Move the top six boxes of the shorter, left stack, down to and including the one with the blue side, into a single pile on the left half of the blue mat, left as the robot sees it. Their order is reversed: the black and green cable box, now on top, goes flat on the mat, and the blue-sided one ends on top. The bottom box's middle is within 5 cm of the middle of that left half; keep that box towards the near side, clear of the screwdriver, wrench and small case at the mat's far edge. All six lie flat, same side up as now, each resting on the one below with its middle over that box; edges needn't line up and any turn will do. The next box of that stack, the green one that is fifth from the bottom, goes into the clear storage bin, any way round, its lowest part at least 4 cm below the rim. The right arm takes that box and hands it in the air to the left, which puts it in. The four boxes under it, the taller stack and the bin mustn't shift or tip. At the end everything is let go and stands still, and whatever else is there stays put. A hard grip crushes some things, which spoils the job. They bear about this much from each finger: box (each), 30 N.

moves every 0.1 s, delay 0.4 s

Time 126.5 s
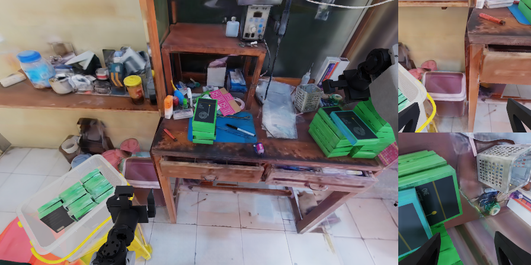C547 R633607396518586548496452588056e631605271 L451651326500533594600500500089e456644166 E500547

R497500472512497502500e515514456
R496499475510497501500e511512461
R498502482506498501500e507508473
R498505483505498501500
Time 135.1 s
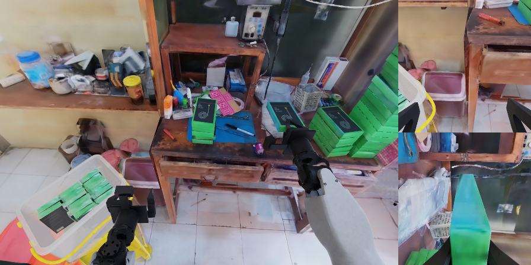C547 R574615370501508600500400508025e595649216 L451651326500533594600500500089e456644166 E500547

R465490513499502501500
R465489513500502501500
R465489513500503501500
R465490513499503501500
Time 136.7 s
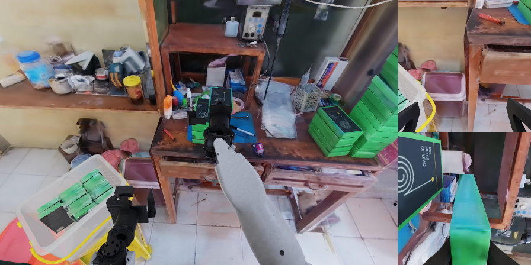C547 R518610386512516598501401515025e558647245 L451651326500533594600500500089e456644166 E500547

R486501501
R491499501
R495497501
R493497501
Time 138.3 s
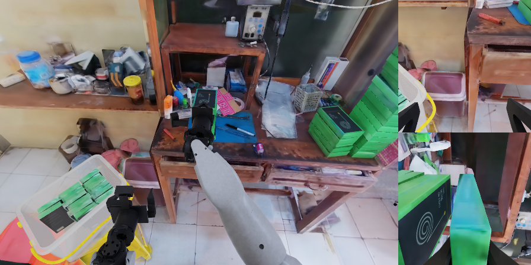C547 R506614388512514598501401514025e551645247 L451651326500533594600500500089e456644166 E500547

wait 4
R500503500
R500507500
R500510501
R500513501499501500500
R500513500
R499511500
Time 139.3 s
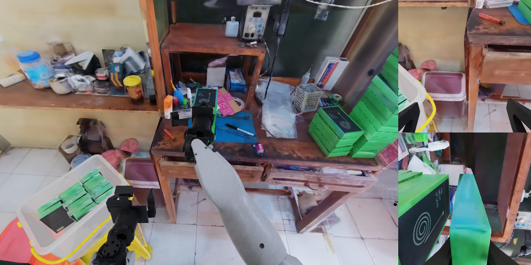C547 R506613388512514598502401514025e551645248 L451651326500533594600500500089e456644166 E500547

R499503501495500501518
R499495502489500502518
R499492502488500502526
R500489503489500502516
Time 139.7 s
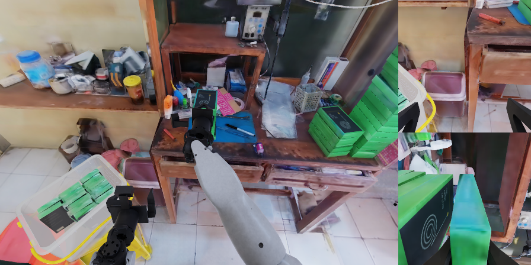C547 R506616389513513598501401513025e551645248 L451651326500533594600500500089e456644166 E500547

R499497498491500501508
R497502494491500502500
R497502489495500501500e505500501
R496498485e508503496
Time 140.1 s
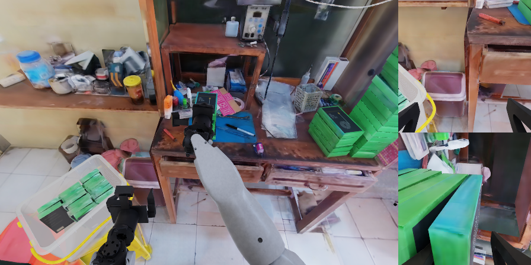C547 R506618389513529595504404529052e550644251 L451651326500533594600500500089e456644166 E500547

R498500483
R500501484
R498504482
R497504482
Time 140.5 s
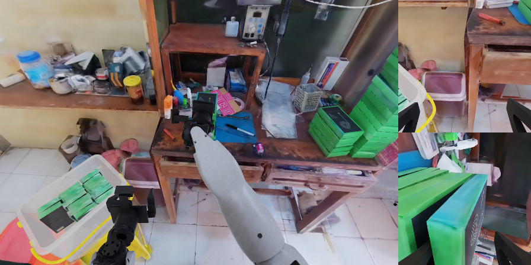C547 R506617387513538592506408538056e550643253 L451651326500533594600500500089e456644166 E500547

R508494485
R519486488
R530484492499500499500
R537486496497500499500
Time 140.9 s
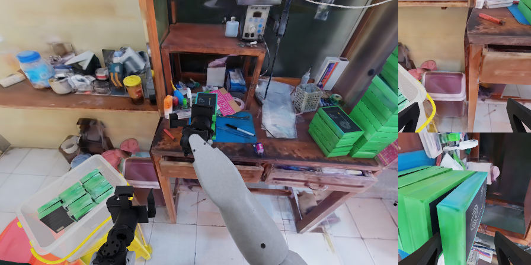C547 R505617381513538592505407537056e552644250 L451651326500533594600500500089e456644166 E500547

R530490497
R528496501496500499500e512500503
R531502505492499499500
R532502507492499499500
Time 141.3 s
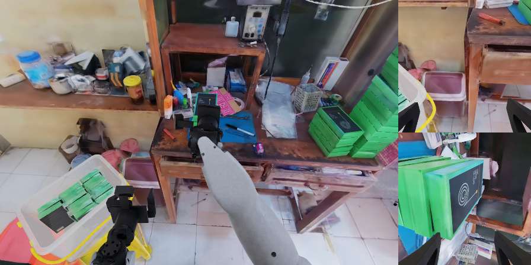C547 R512612376513539591505408539056e556645248 L451651326500533594600500500089e456644166 E500547

R537498509494500498500
R536499508493500498500
R535501508492499498500
R522500505495500499500
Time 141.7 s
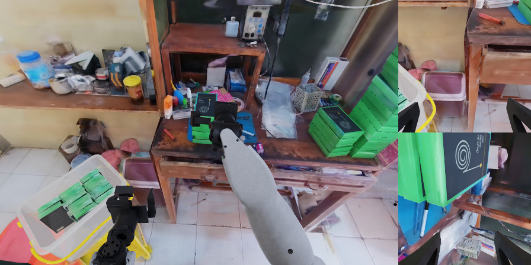C547 R524612377513547587504412547056e562645250 L451651326500533594600500500089e456644166 E500547

R523500506495500499500
R528502506493499498500
R534502508492499498500
R542500511492501498500
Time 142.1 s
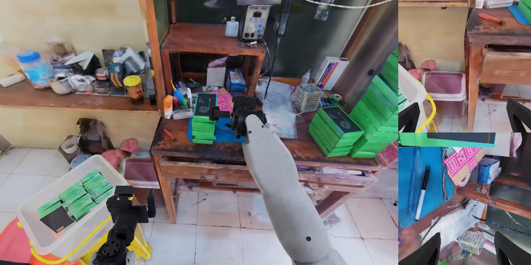C547 R539611381514554583503416555056e570643255 L451651326500533594600500500089e456644166 E500547

R539501510492500498500
R536502509492500498500
R521502505495500499500
R523502505495500499500
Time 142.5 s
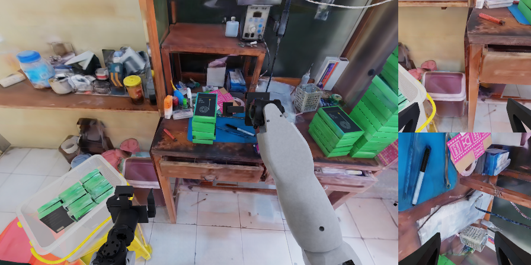C547 R550611383514562577501422562056e575641259 L451651326500533594600500500089e456644166 E500547

R529503506493499499500
R535503508491500498500
R527499507495501498500
R524499506496500499500
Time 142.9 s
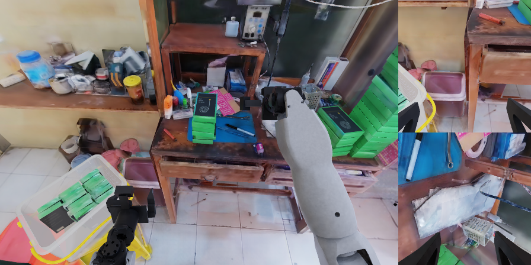C547 R563612386515568572500428569056e582637264 L451651326500533594600500500089e456644166 E500547

R528503506493499499500
R535503508491499498500e524484513
R542502509491501498500e528482513
R544497510492501498500
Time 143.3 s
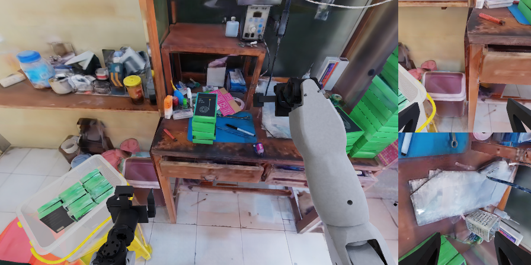C547 R574612389517574565499434575056e587634268 L451651326500533594600500500089e456644166 E500547

R540498509492500498500
R523501505495500499500
R522501505496500499500
R528503507494499499500e521485507
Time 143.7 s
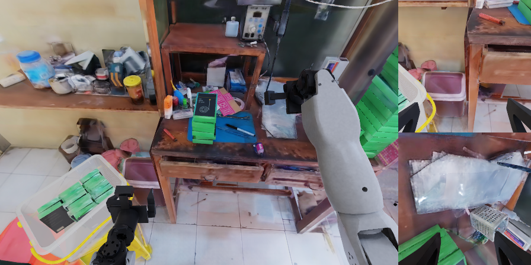C547 R586614392517581557497443582056e594629271 L451651326500533594600500500089e456644166 E500547

R535504508493500499500e525480509
R531498505496502498500
R529496505498501499500
R529501507497499499500
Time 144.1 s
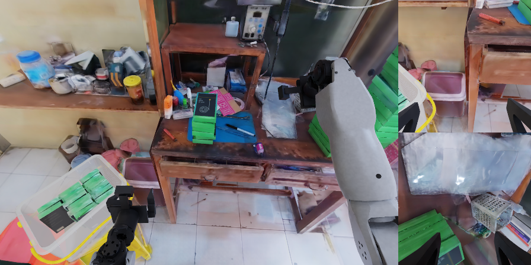C547 R597613395517584551496449586056e599624275 L451651326500533594600500500089e456644166 E500547

R532503509497499500500
R524502506e518487502
R521499504e519487500
R523499504
